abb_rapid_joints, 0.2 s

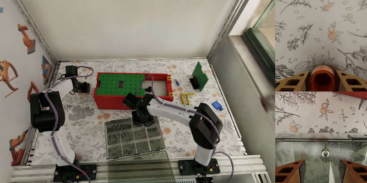R joints 52 106 78 -56 6 44, 236 -30 64, 14 2 -99, 13 -99 0, 42. L joints 3 117 80 -26 5 12, 482 318 32, 46 -7 -89, -14 -99 1, 31. Camera -102 16 879, 54 -3 -84, -5 -100 1
T_ROB_R: MoveAbsJ [52.1,106.1,78.1,-55.7,5.6,44.3], vmax, fine, tool0;
T_ROB_R: g_MoveTo 41.8;
T_ROB_L: MoveAbsJ [3.4,116.8,80.5,-26.3,4.8,11.8], vmax, fine, tool0;
T_ROB_L: g_MoveTo 30.9;

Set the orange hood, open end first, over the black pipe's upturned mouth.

T_ROB_R: MoveAbsJ [51.2,99.2,78.4,-58.8,4.2,45.9], vmax, fine, tool0;
T_ROB_R: g_MoveTo 60.3;
T_ROB_L: MoveAbsJ [2.9,111.0,88.8,-40.1,7.0,7.6], vmax, fine, tool0;
T_ROB_L: g_MoveTo 0.0;
